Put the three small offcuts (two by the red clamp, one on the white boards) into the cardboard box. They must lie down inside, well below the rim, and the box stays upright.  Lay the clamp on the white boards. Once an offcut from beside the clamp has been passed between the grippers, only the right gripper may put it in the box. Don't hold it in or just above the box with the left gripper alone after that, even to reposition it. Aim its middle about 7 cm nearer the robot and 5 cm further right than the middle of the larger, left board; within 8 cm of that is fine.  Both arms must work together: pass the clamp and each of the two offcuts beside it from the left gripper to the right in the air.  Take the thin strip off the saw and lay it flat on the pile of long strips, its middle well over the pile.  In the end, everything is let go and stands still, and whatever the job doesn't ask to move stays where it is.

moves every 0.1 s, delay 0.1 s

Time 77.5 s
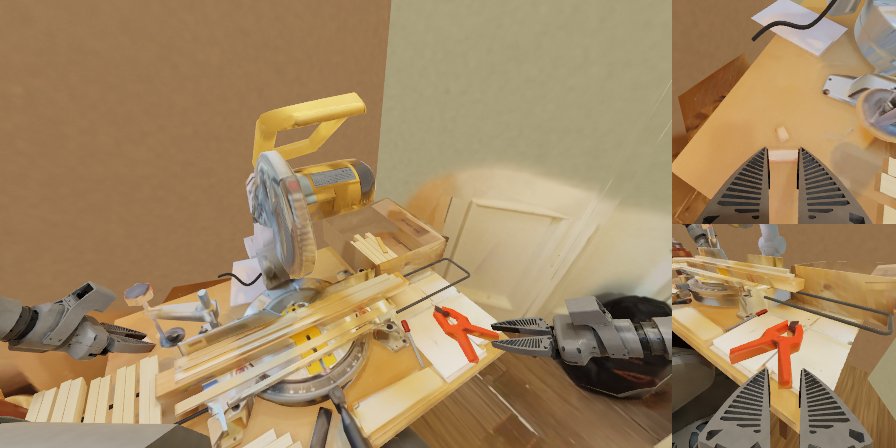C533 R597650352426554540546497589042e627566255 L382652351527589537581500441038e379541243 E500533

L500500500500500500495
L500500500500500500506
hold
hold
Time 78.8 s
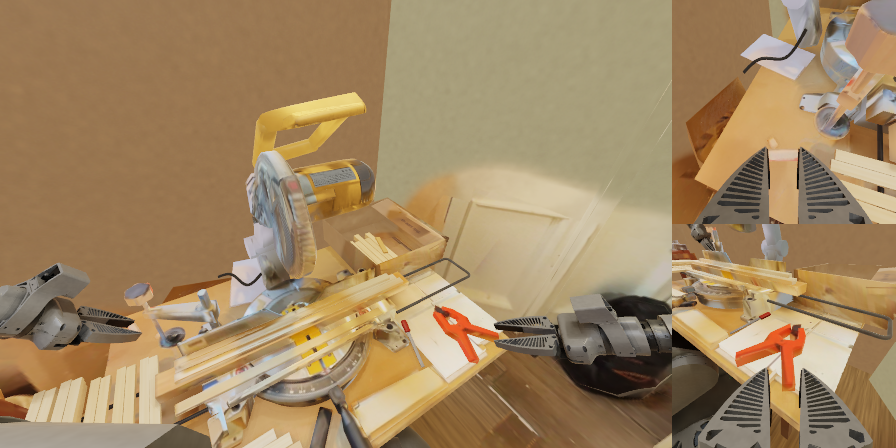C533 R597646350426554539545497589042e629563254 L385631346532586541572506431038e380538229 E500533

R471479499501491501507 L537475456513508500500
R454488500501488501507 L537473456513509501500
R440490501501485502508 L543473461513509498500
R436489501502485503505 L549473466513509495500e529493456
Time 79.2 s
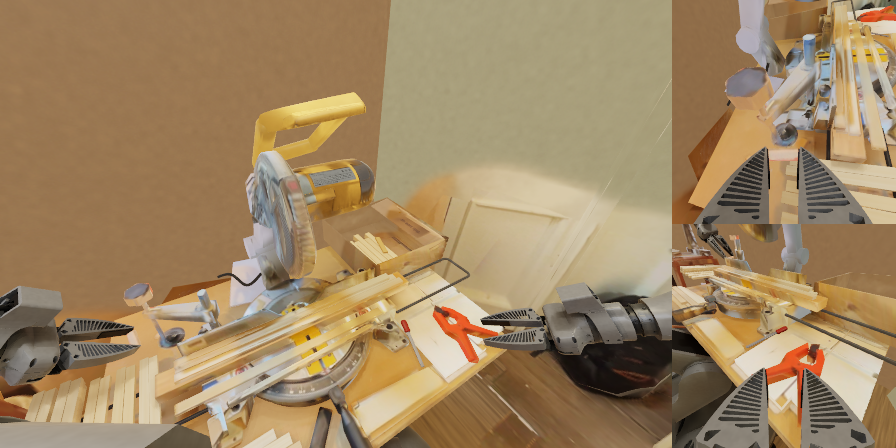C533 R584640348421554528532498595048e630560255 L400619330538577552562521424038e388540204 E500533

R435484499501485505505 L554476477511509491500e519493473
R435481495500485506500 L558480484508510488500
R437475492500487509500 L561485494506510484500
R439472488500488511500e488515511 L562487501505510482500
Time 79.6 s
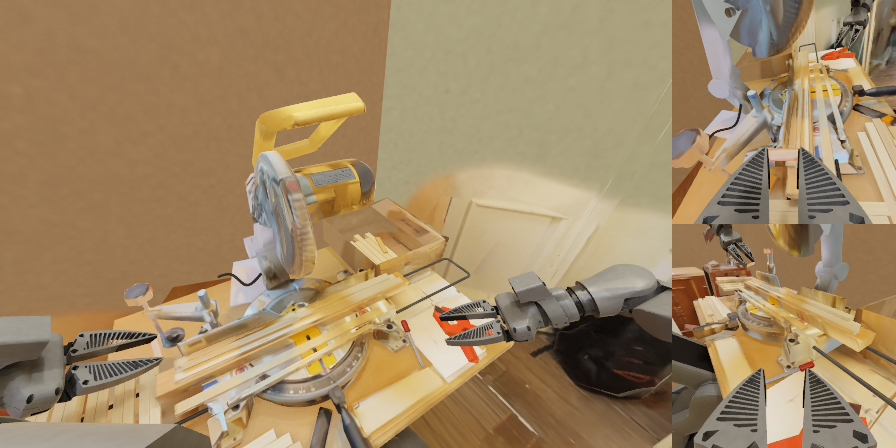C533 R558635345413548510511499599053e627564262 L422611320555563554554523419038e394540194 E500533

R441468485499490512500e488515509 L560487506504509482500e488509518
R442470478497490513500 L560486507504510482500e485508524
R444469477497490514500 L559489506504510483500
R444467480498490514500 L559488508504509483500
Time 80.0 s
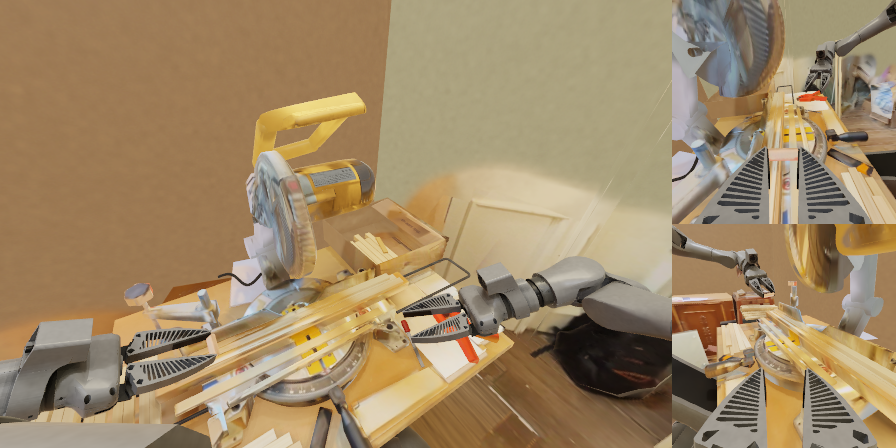C533 R535623339406533496496500600053e622570267 L447608319577544547547512412038e391545201 E500533

R444466480497490513500 L558485509504509482500
R444465480497490513500 L557485509505510482500e491527536
R445465480498491513500 L553486509505509484500e493526538
R447466481498491513500 L548487510505508485500
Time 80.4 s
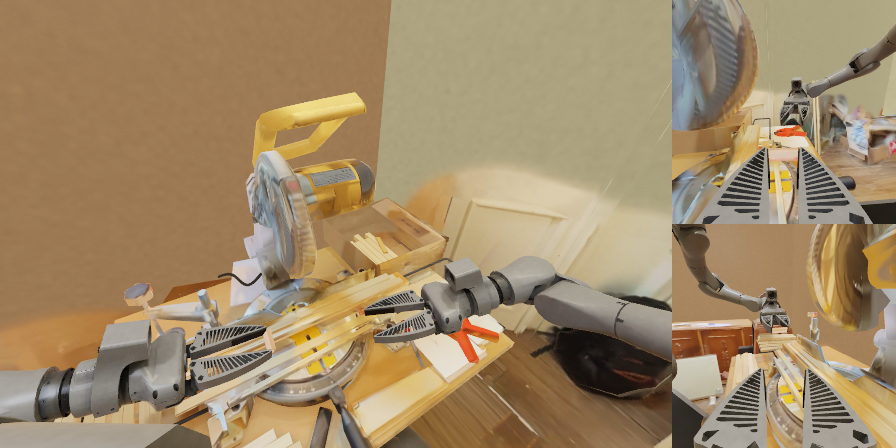C533 R513611331403515482482501598053e616576271 L471605319591521536536503407038e389556212 E500533

R454475484498493510500 L535488510504505488500
R460483487499496507500e488504512 L522488510503503492500
R468490491499498503500e495498509 L511491506502501496500e497503514
R475489496 L502495504e494495510
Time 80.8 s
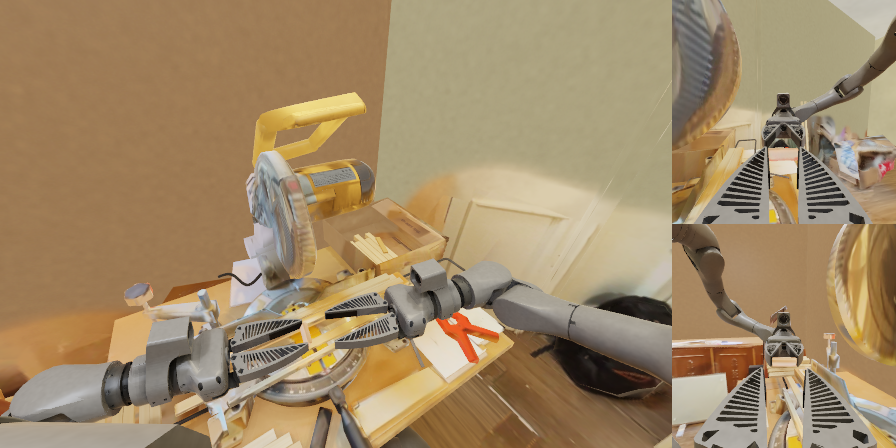C533 R496604324404504473473501596053e609580275 L484602321595507530530501404038e390565222 E500533

R486493499 L499498502
R495498499
R499499502 L499498501
R499499502 L500498501
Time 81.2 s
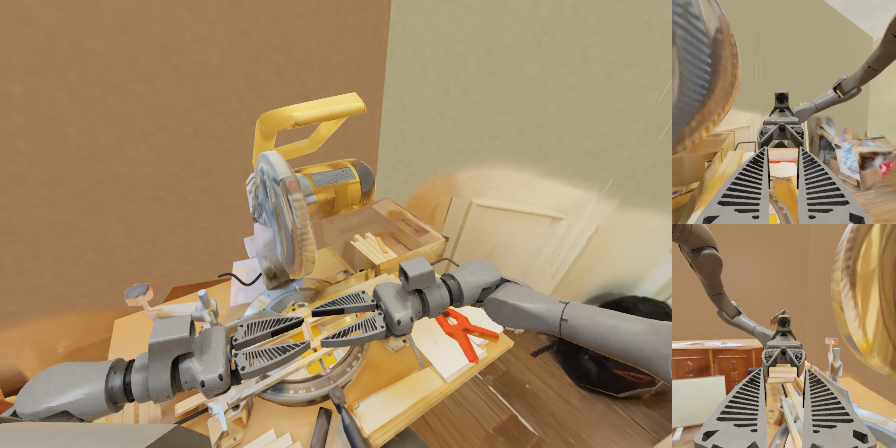C533 R491602323404503473473500596053e609580277 L485602321595506529529502404038e389564224 E500533

R499499502
hold
hold
hold
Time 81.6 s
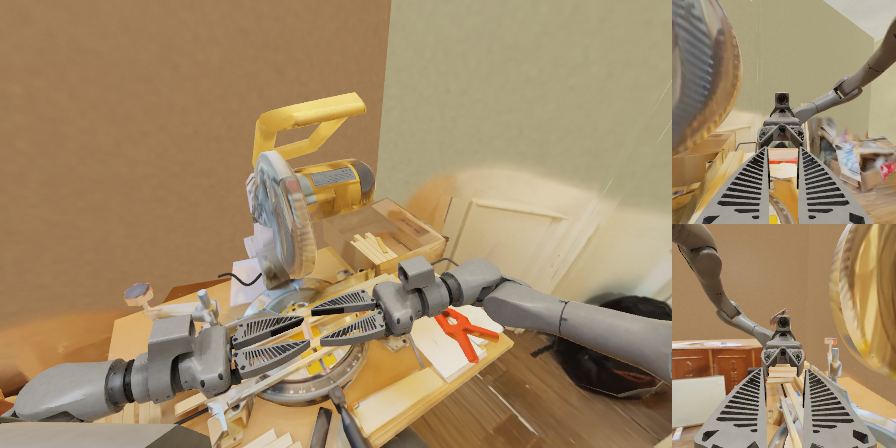C533 R491602324404503473473500596053e609580277 L485601322595506530530502405038e389564224 E500533

hold
R496501498500500501500
R492502495
R493503494501500501500
R495502495
R497501497500500501495
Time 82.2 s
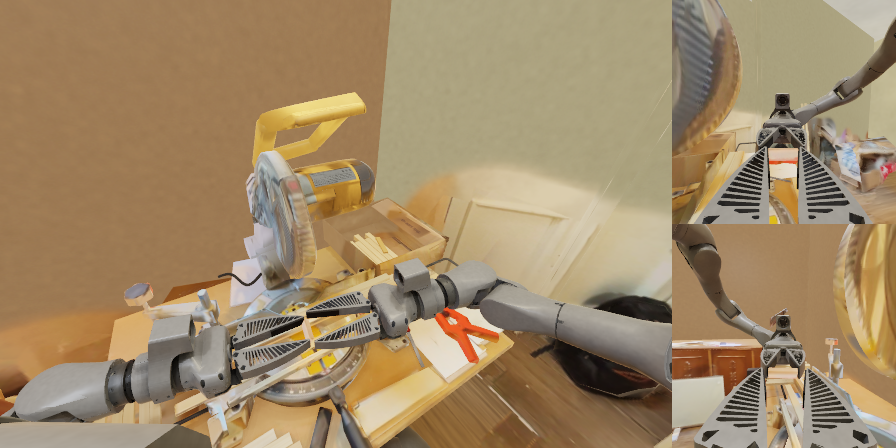C533 R488602323404502473473499596053e608580277 L485601322595506530530502405038e389564224 E500533

R499500498500500501495e501497503
R500500499500500501492e502496503
R502498503501500500492
R502498502500500500492
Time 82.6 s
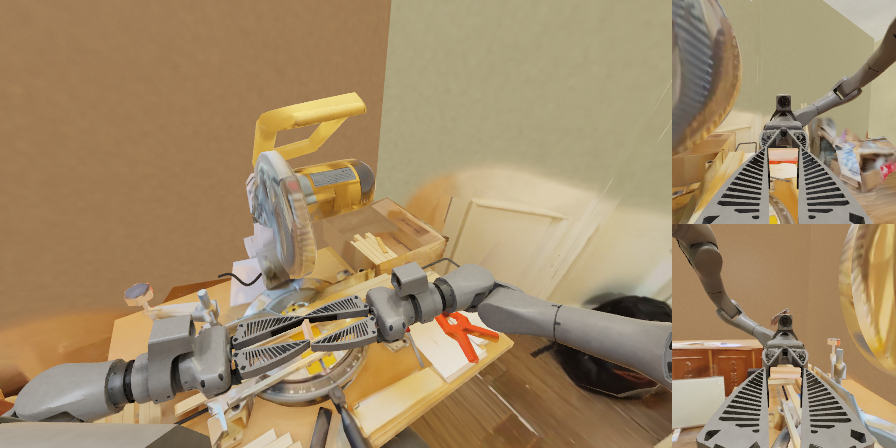C533 R487603321404502473473499596044e608580277 L485601322595506530530502405038e389564224 E500533

R501498502500500500492
R501499501500500500492
R501499501500500500492
R501499501500500500495
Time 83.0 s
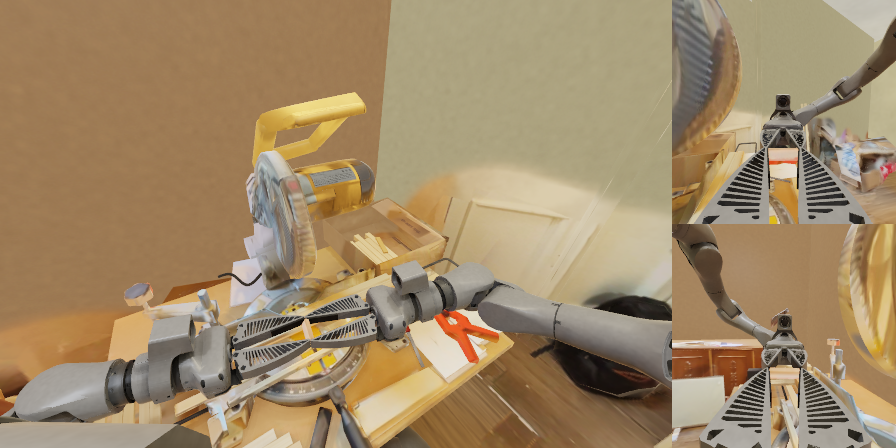C533 R487602322404502473473499596038e608580278 L485601322595506530530502405038e389564224 E500533

R501500501500500500495
R501500501500500500506
hold
hold
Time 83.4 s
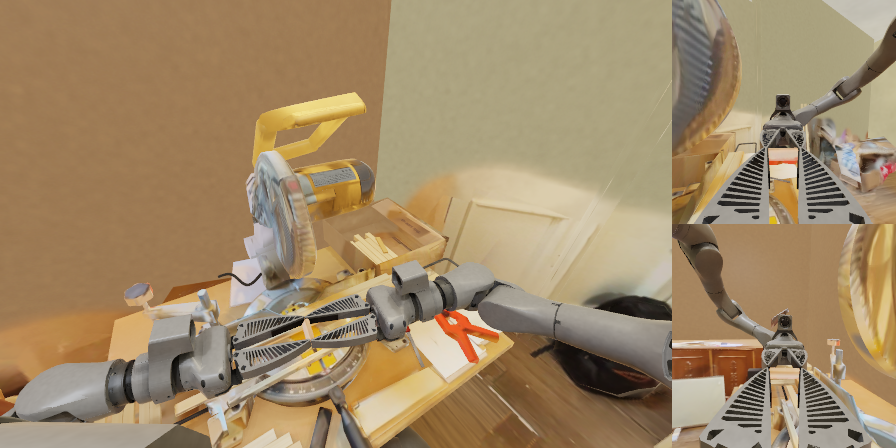C533 R488602322404502472472499596038e608580278 L485601322595506530530502405038e389564224 E500533

hold
L499500501500500500515
L499500501500500500515
L499501500500500500510
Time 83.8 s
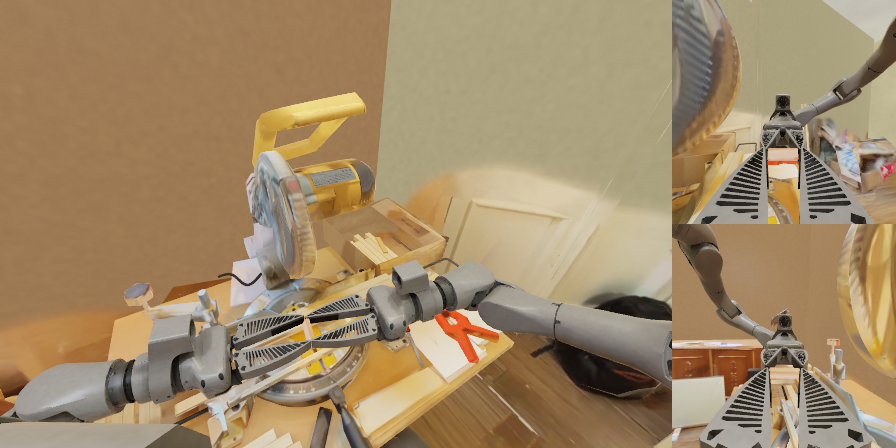C533 R488602322404502473473499596038e608579278 L485601322595506530530501405046e388564224 E500533

Le495494506
R510500505500501499500 L489501496e493488503
R520501510499501498500e511488503 L479503492500500502500
R532503524498505491500e522476503 L464505491498497508500
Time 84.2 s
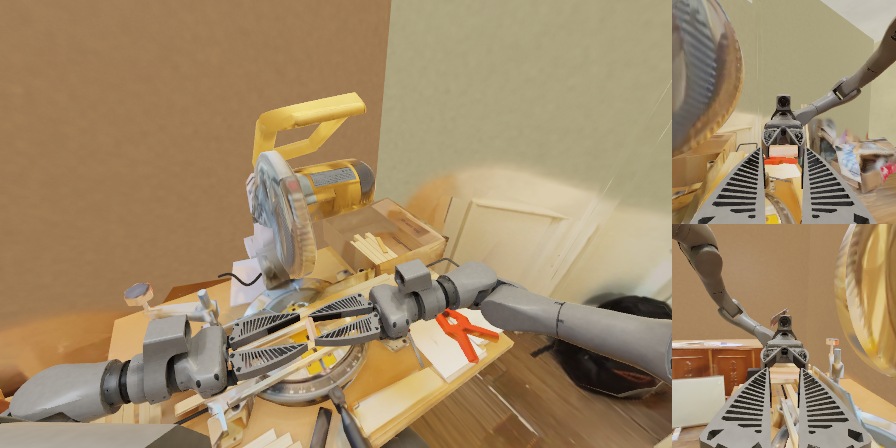C533 R490603323404502473473500596038e610578278 L482601321595506530530502405051e387561224 E500533

R538502538499508485500 L454508492497494512500
R540503547498511482500 L450513490495492515495
R540504550497512480500 L447515491495490517495
R536505553497512481500 L447516491494490518492
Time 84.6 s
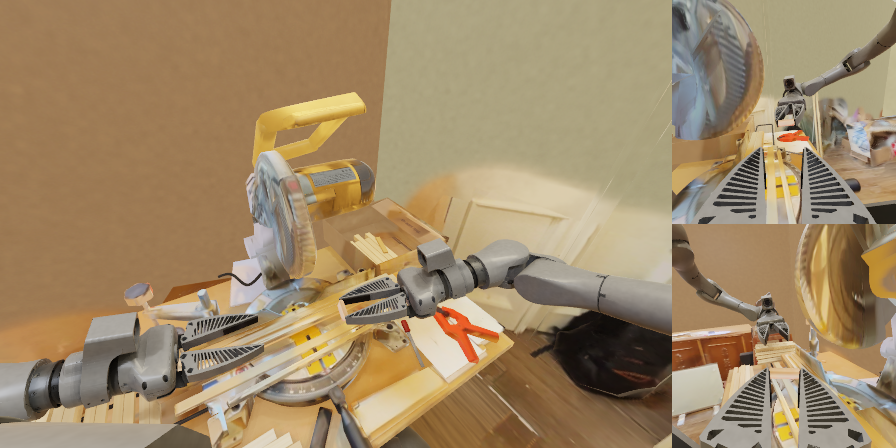C533 R505605337404521483485509598038e618567278 L462602321589523539538508408048e385548215 E500533

R532507557498512481500 L445516491494490518495
R525509561498513483500 L444516492495490518493
R521508565499514484500 L442515493495489518495
R517509564499513484500 L442514494495489518494
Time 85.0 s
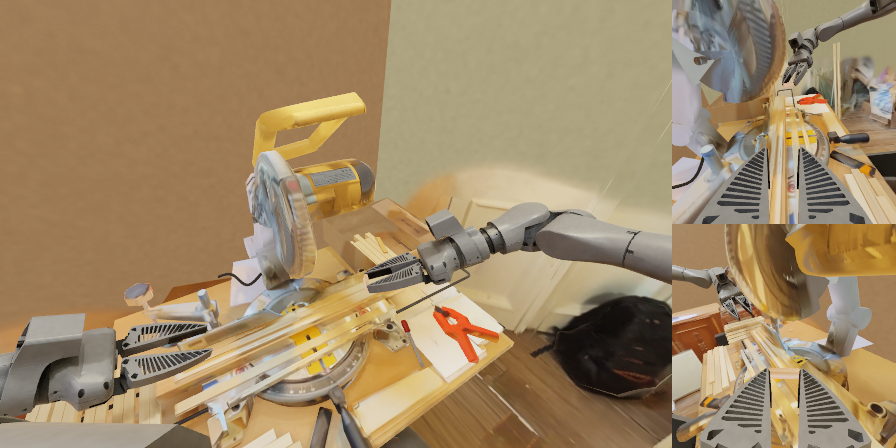C533 R518608359410543498506516599038e621558283 L439606321573547549548516414037e387534204 E500533

R516508564499513484500 L441514494495489518500
R516508563499513484500 L442517500494489516494
R516510563498513484500e473494532 L442519505493489515500
R512513561499514483500e468495533 L445524515490490512500
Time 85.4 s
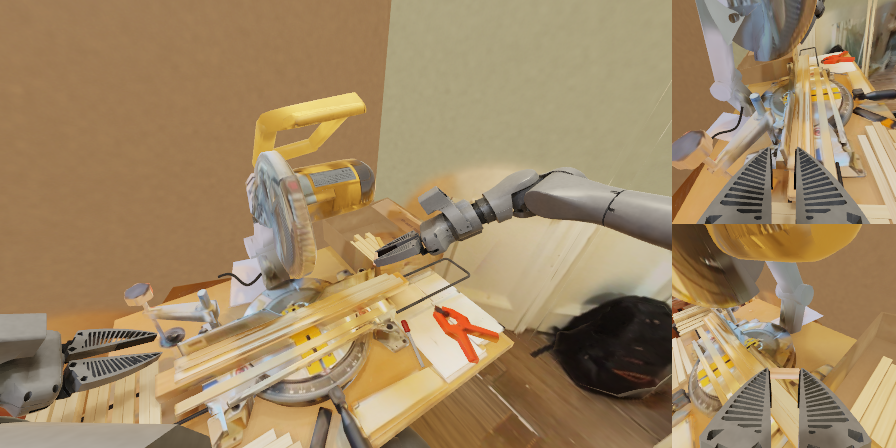C533 R527613385423563513528515595038e615554294 L415611321551566556556524421029e389526199 E500533

R507519557499514483500 L450528522487490508500
R504524551499513481500 L457532531486491503500e475505546
R501528549500513480500 L463532538486491500500e475508558
R495531542500512481500 L469531541486490498500
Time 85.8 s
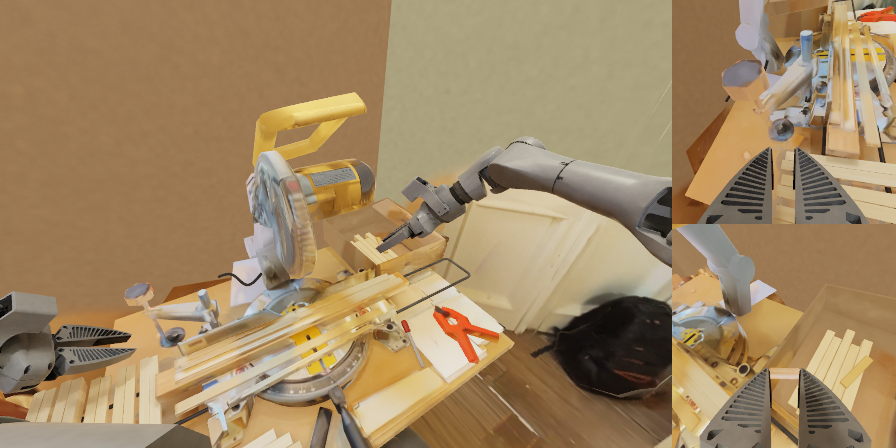C533 R533623407446580524550508586038e601551307 L395623331536580549566516426028e383525211 E500533

R493534535500510483500 L472530542486488498500
R491534523500506489500 L478527539489483499500
R490533514500503494500 L484523535492479500500
R493530508501501497500 L493518523494477500500
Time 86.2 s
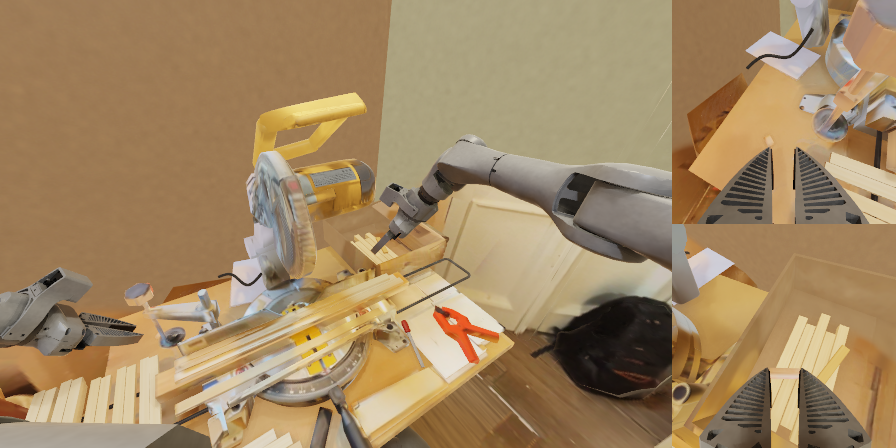C533 R532636420465589529561498579038e582551316 L385635346528587541581502441028e378526233 E500533

R493527503 L498511516497478500500
R497517501500500499515e484509498 L504508510498480500500e500517498
R498508499500500499515e490505499 L504507509498480501500e501521497
R497504497499500500510 L504506515500483501500
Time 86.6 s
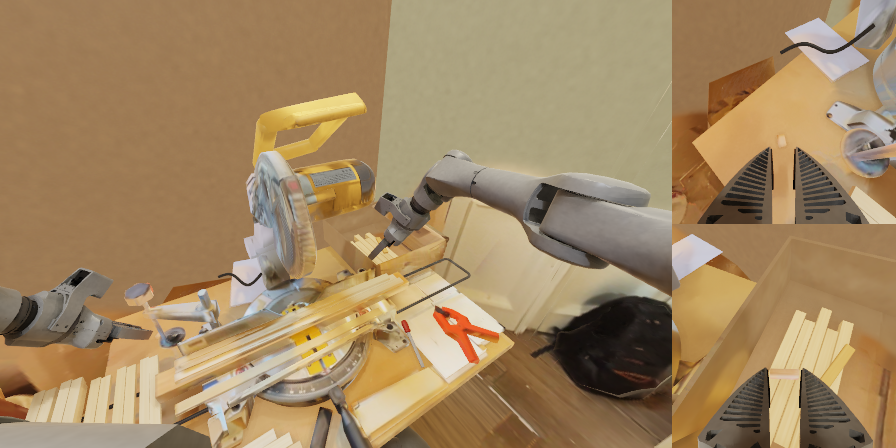C533 R531643422467590530562496579046e574554317 L384642351514589542595499470028e378530237 E500533

R500504497 L503510516501487501500
R501502499 L502514515501493501500
L501514516
L499506512
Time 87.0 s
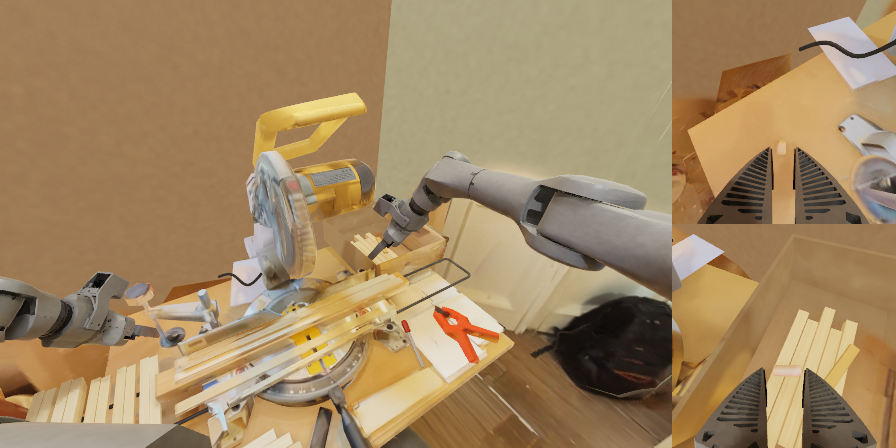C533 R530644422467590529562497578051e573555317 L386648355507590544599499485028e378535240 E500533

R501502500 L498499507e500505502
L499498503e500505499
hold
hold
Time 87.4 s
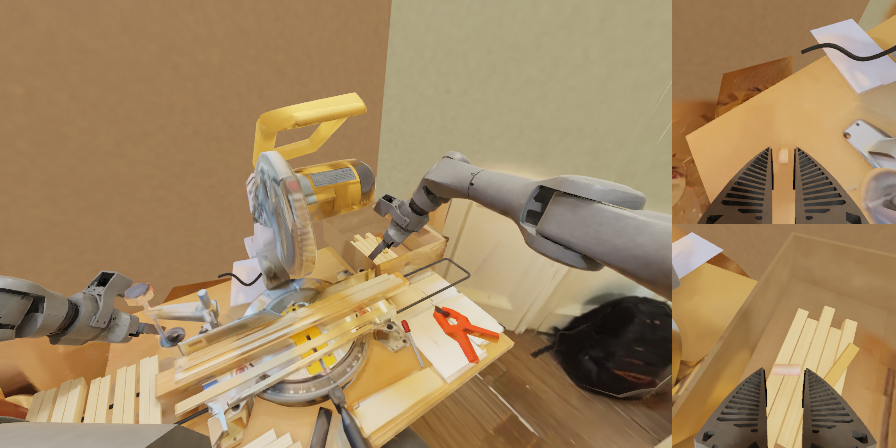C533 R531644422468590529562497578051e573555317 L386649358507589545599500486028e378536242 E500533

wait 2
L500503500
L501505501
L500504502
L499503503
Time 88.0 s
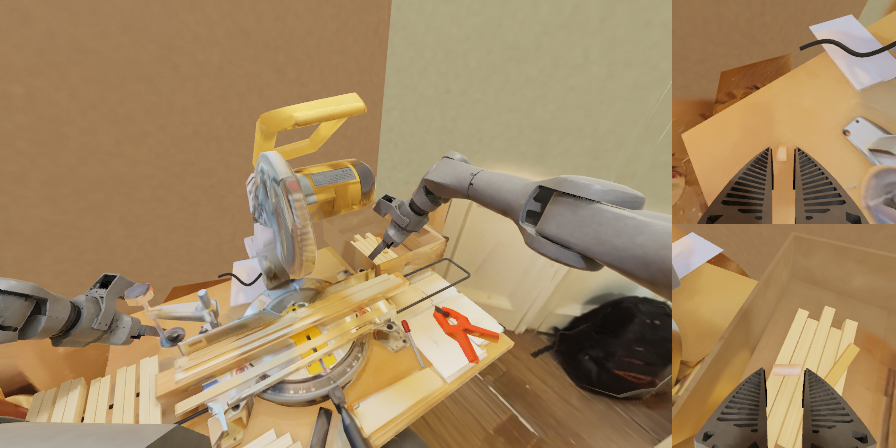C533 R530644422468590529562497578051e573555317 L386650357507590544599500485028e378537242 E500533

L499505502e501511500
L498504503e501512499
L500501504
L500501502
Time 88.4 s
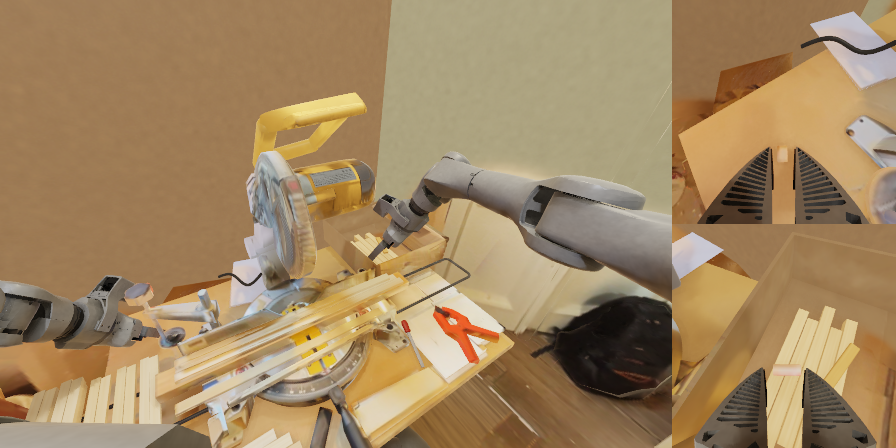C533 R530644422467590529562497578051e573555317 L386652358507589544599500485028e379539242 E500533

L499502500500499500495
L499501500500499500495
L498500501500499500492
L499500500500499499492
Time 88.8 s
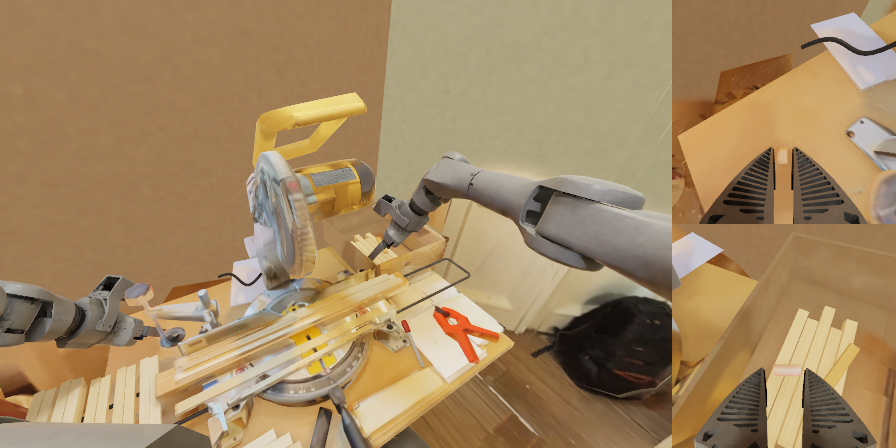C533 R530644422467590529562497578051e573555317 L386652358506589545599500485021e379540243 E500533

L499501499500499499492
L500501499500500500494
L501500500500500500495
L501500500500500500495
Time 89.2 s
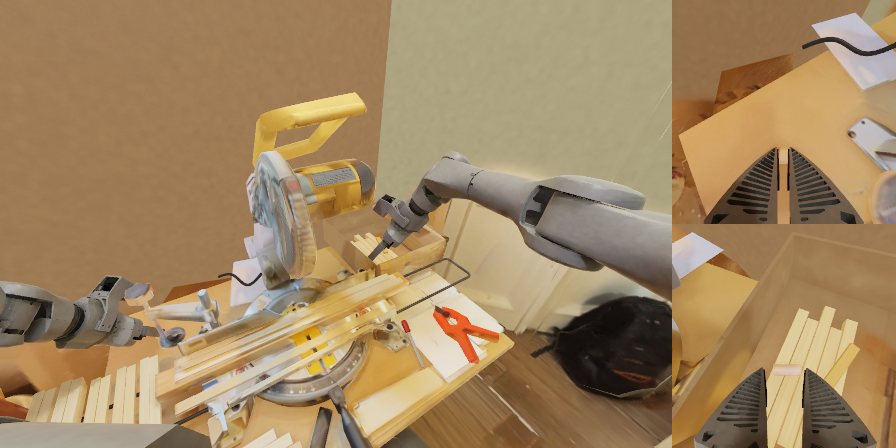C533 R530644422467590529562497578051e573555317 L386652358506589545599500486012e379540242 E500533

L500500500500500500495
L500500500500500500495
L500500500500500500506
hold
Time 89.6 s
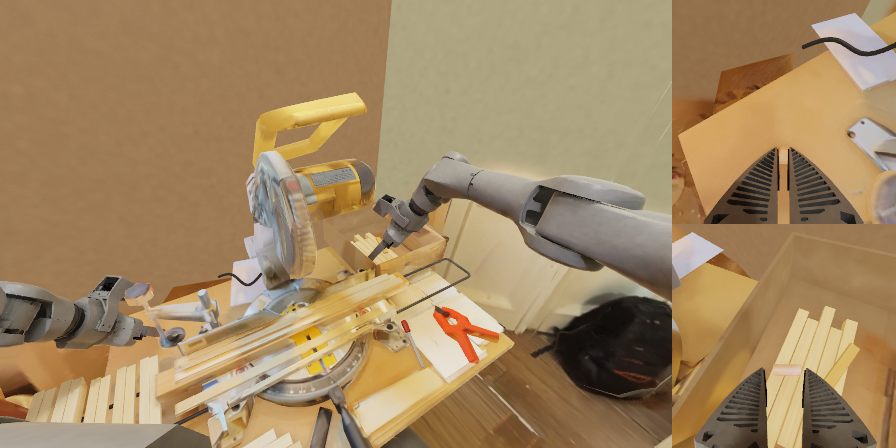C533 R530644422467590529562497578051e573555317 L386652358507589545599500486011e379540242 E500533

hold
hold
L500491497
L499481493
L500478487499503500500
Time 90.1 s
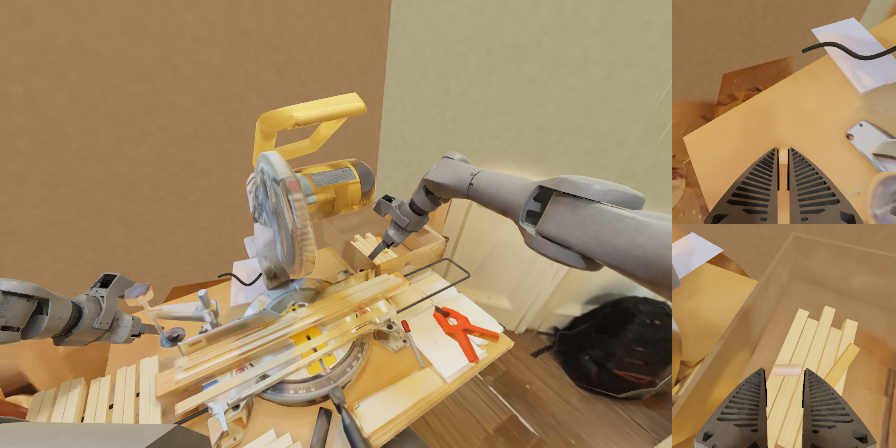C533 R530644422467590529562497578051e573555317 L385649358506589545599500486011e379539241 E500533

L501478483499506499500
L498486485499512500500
L498495486499516500500
L497496488500519500500e499489499
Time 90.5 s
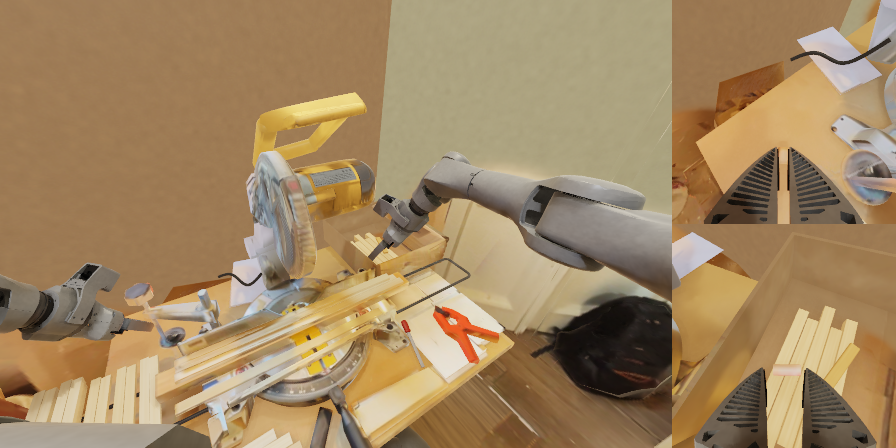C533 R530644422467590529562497578051e573555317 L385640354511589545597500477011e378536236 E500533

L496495489501522500500
R501490499 L500489486503524500500
R503481497 L504485481504525501500
R507465491500498503500 L515480470508522502500
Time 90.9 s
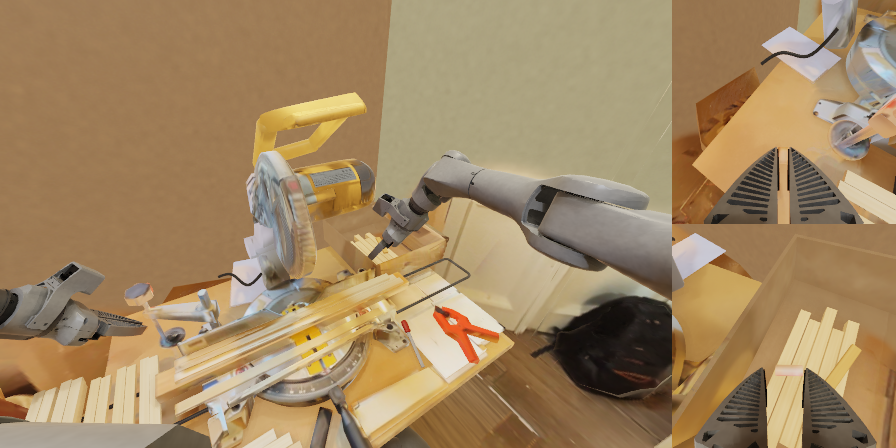C533 R530643421467590529561497579051e576554316 L385636349526587541583501444011e378531233 E500533

R508454486501496507500 L522474464511519502500
R509454474501492513495 L531472457513515502500
R509460464500489517495 L533470456514511502500
R507469456500488518492 L541471458514509499500
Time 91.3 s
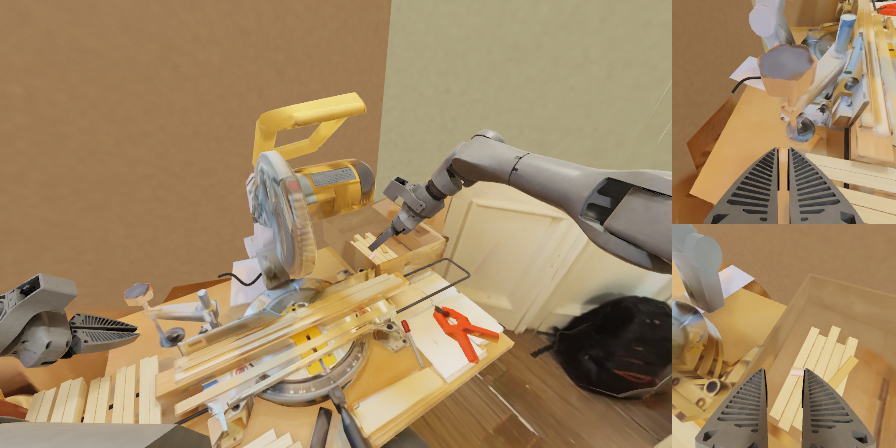C533 R529627415456585527555502583050e590552313 L393625338534582546567513427011e381531218 E500533

R503473453500487518492 L545472462513509497500e533507445
R497481446500487517492e536517466 L551474472511510493500e526510463
R493486442501487517492e531520464 L557477482510510490500
R488495435501487516493 L562482493508510485500
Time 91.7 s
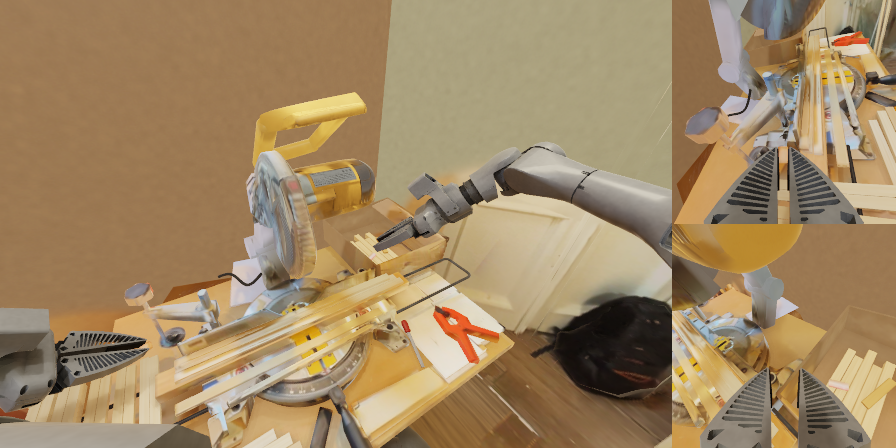C533 R527612393428568516533513593035e609556300 L414613322548569555557524421011e391534196 E500533

R487496436501487515500 L563486500506510482500
R486495436501487515500 L561488504504510482500
R486494437501487515500 L561488506504511483500e487516524
R485493437501487515500 L562488507504511483500e486517528
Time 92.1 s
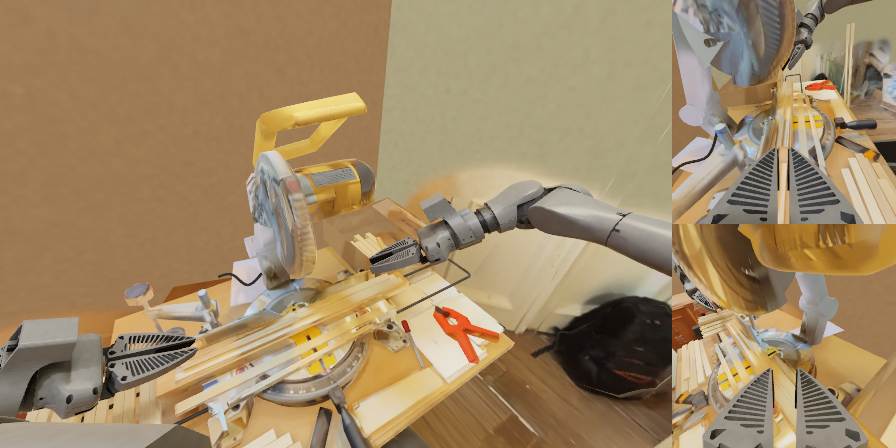C533 R520609371415552505514514598030e616562287 L436609320568552551552516416011e392540197 E500533

R484492438501488515500 L560489507504511483500
R480492442502488517500 L559488508505510483500
R477493445503487519500 L559487508505510482500
R472493452503488520500 L554486508505509484500
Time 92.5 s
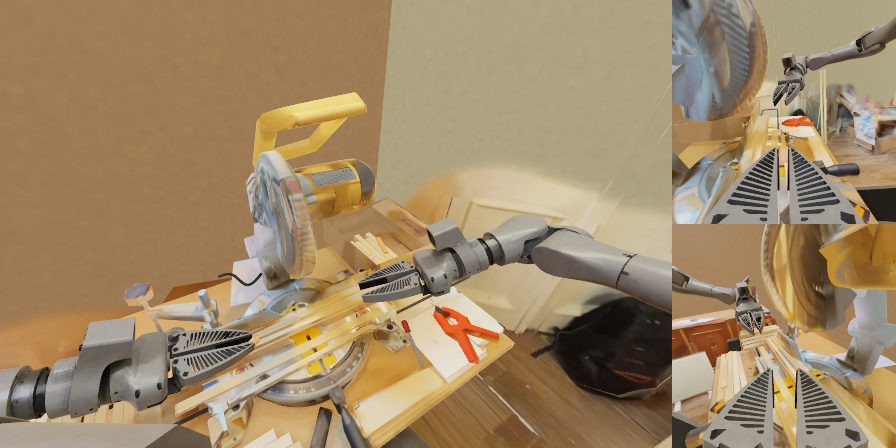C533 R511605344405529488490510599030e618569277 L465605320588527540540504409011e388551210 E500533

R469494455502489521500 L550486509505509485500e498531538
R467496463502492517500 L537489508504507489500e498522533
R466497471501494512500 L524492508504505493500
R470497480500496507500 L511494506502502497500
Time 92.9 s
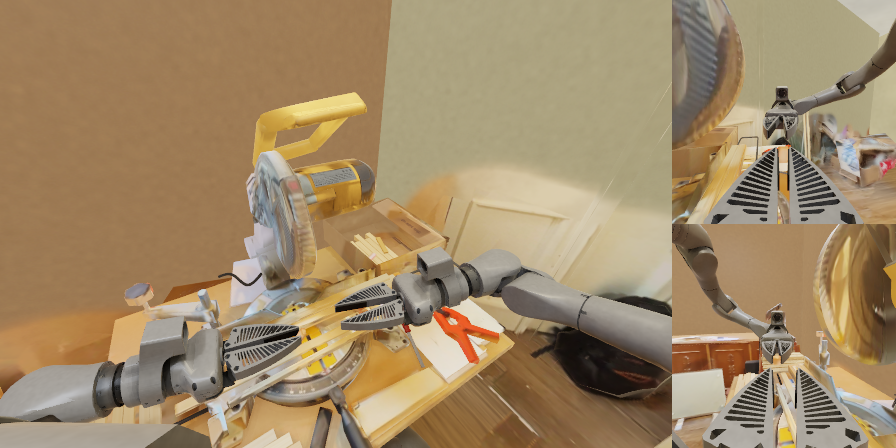C533 R501602329403508476476501597030e611579275 L482603321595509531531500405011e388562221 E500533

R474499486500498503500 L502496504
R485500494e501497503 L500498501
R494500497e503495503 Le497497504
R500495505 Le497497504
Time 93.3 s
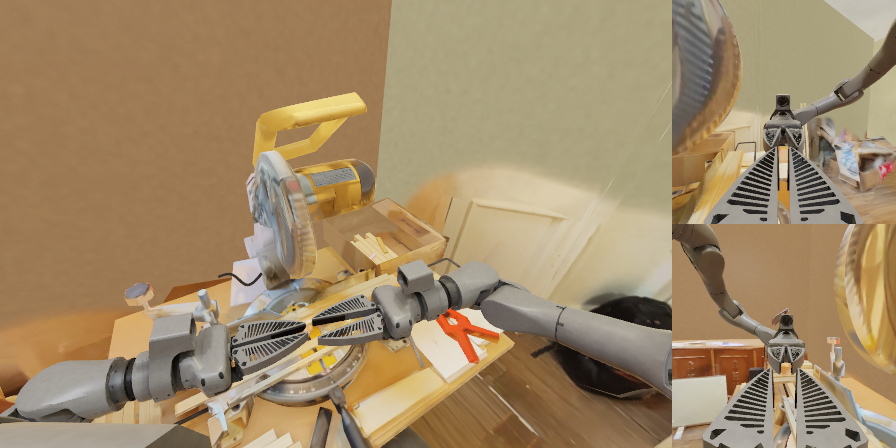C533 R490603322404502472472500596030e607582276 L485601322595506529529501404011e388564224 E500533

R500496504
R500497503
R500497503
R500498502
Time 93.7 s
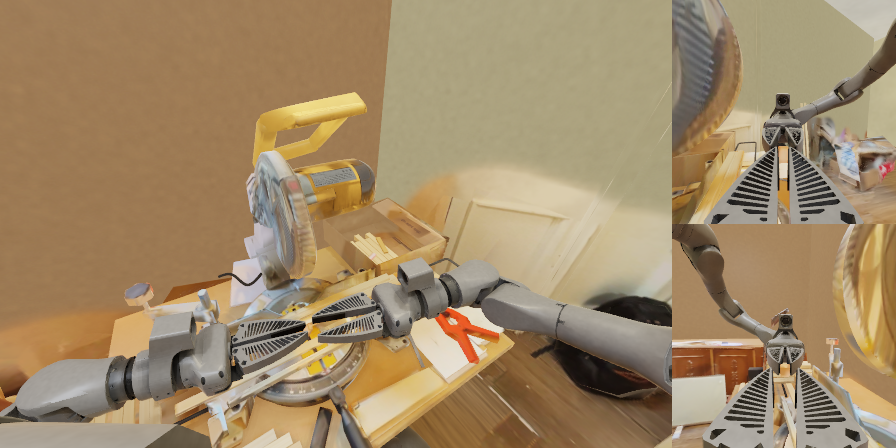C533 R490602323404503472472499596030e607581276 L485601322595506529529501404011e388563224 E500533

R500499501
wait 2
R496500499
R493500497499501500500
R493501495
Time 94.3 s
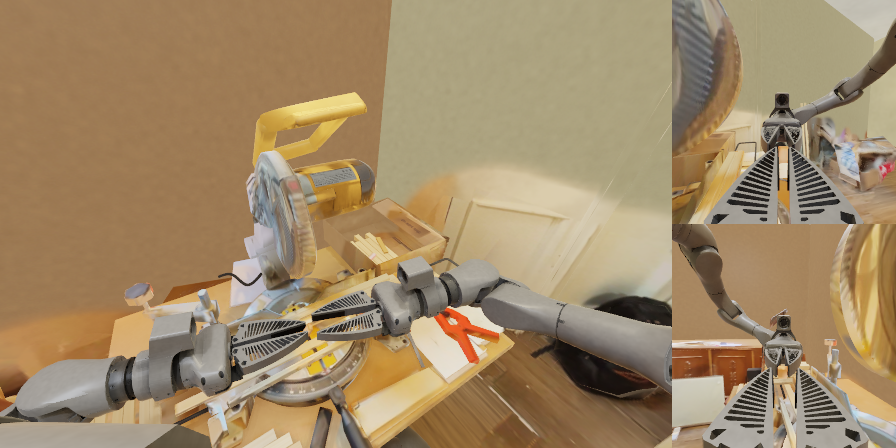C533 R490602324404502473473499596030e607581276 L485601322595506529529501404011e388563225 E500533

R495504494
R498505495499499499495
R499505496499499500495e502497503
R499505496499499500492e502496503
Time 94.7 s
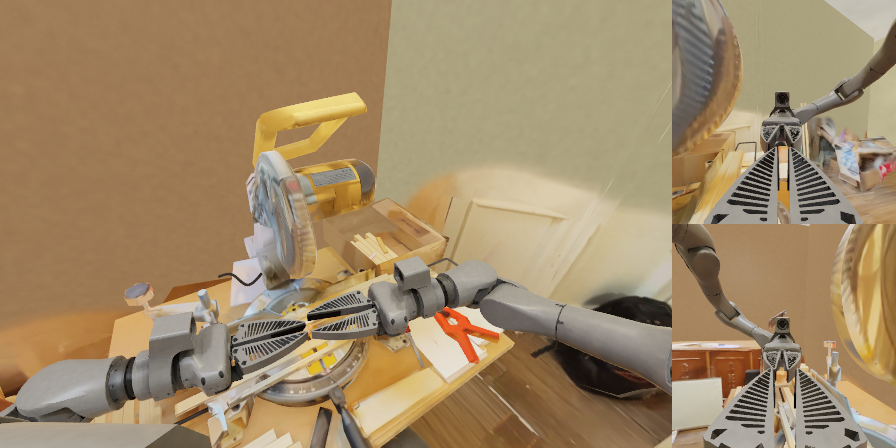C533 R488601323404501474474500596026e608581276 L485601322595506529529501404011e388563225 E500533

R500500502501500500492
R501500502501501499492
R501502500500500499492
R501503499500500499494
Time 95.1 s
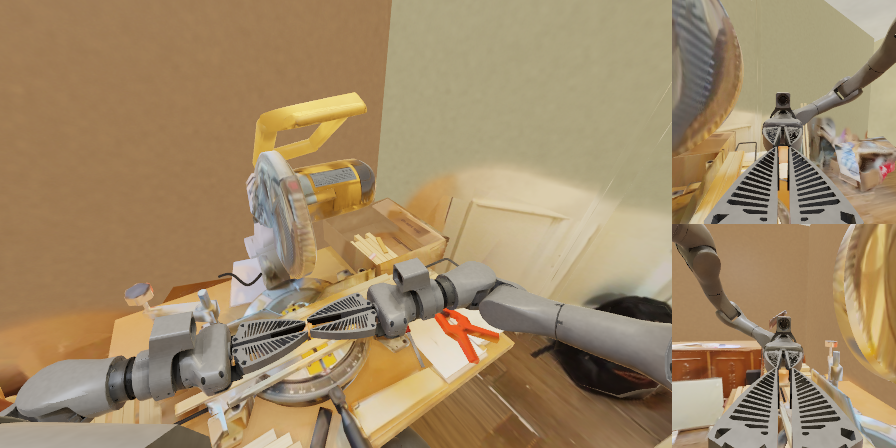C533 R488601323404501474474499596014e608580277 L485601322595506529529501404011e388563225 E500533

R500502499500500500495
R500502499500500500495
R500502499500500500495
R500502499499500500506
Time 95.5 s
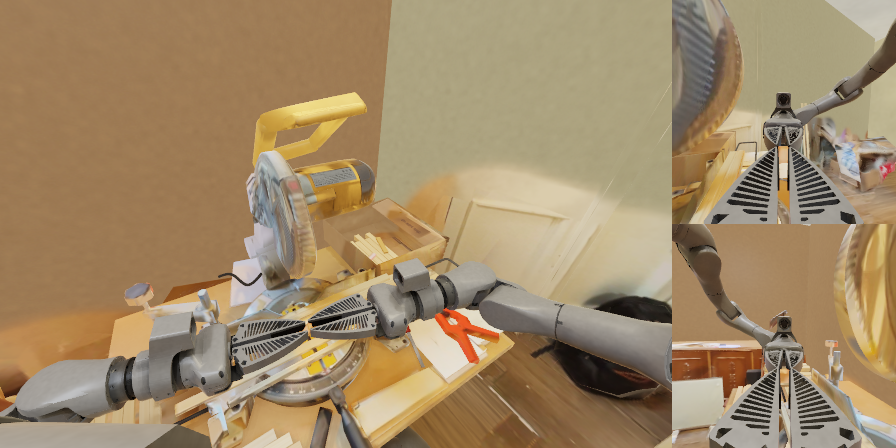C533 R488601323404501473473499596012e608580277 L485601322595506530530501404011e388563225 E500533

hold
hold
hold
hold
L500500500500500500515
